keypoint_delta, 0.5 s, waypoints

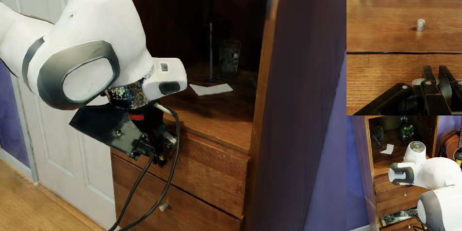R -28 378 568, 21 94 26, -77 -1 64, 13. Camera 306, 0 45 90, 100 0 0

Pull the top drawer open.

R436499423492499508511499492
